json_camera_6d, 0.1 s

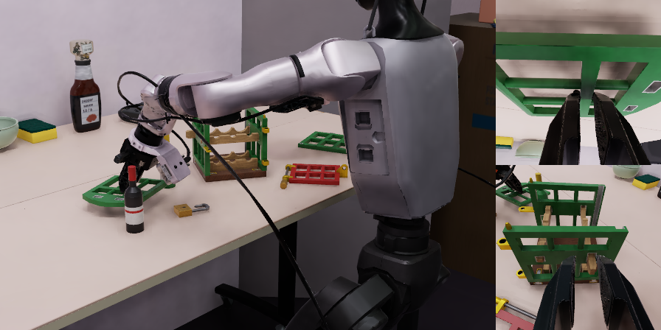R 59 -122 1407, -94 34 -6, -20 -40 90, 18. L -219 38 1205, -43 78 45, -37 31 -88, 10. Camera 466, 0 -95 -32
{"right": {"position": [0.059, -0.122, 1.407], "rotation": [-0.281, -0.853, -0.440, -0.201, -0.396, 0.896], "gripper": 0.018}, "left": {"position": [-0.219, 0.038, 1.205], "rotation": [0.826, 0.541, -0.158, -0.370, 0.309, -0.876], "gripper": 0.010}}

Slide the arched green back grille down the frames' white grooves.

{"right": {"position": [0.063, -0.143, 1.390], "rotation": [-0.102, -0.871, -0.480, -0.143, -0.465, 0.874], "gripper": 0.017}, "left": {"position": [-0.189, 0.012, 1.197], "rotation": [0.895, 0.442, -0.064, -0.274, 0.430, -0.860], "gripper": 0.000}}
